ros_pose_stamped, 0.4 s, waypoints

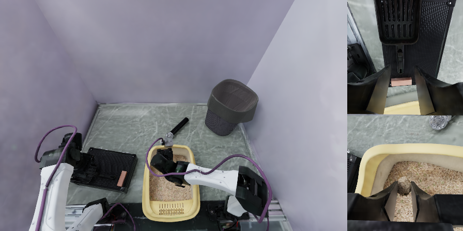R 248 36 115, 78 25 -57, 19 -97 -17, 27. L 173 380 186, 16 38 -91, 98 -17 10, 45. Camera -50 -2 858, 63 -4 -78, -3 -100 3
right_pose: {position: {x: 0.2478, y: 0.0357, z: 0.1147}, orientation: {x: -0.886, y: -0.046, z: -0.445, w: 0.121}}
right_gripper: {position: 0.0265}
left_pose: {position: {x: 0.1733, y: 0.3795, z: 0.1860}, orientation: {x: -0.741, y: -0.637, z: -0.191, w: 0.094}}
left_gripper: {position: 0.0454}

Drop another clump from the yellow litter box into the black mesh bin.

right_pose: {position: {x: 0.2728, y: -0.0064, z: 0.2063}, orientation: {x: -0.890, y: -0.049, z: -0.441, w: 0.108}}
right_gripper: {position: 0.0000}
left_pose: {position: {x: 0.1736, y: 0.3790, z: 0.1863}, orientation: {x: -0.743, y: -0.635, z: -0.191, w: 0.089}}
left_gripper: {position: 0.0448}
